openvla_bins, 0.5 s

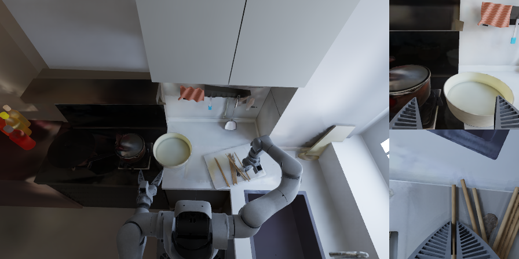R 373 298 1483, -3 57 82, -92 30 -24, 5. L -263 257 1243, 2 -59 81, 100 1 -2, 119. Camera 1412, 2 -57 -82

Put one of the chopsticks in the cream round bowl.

127 113 106 128 128 128 3 128 128 128 128 128 128 253
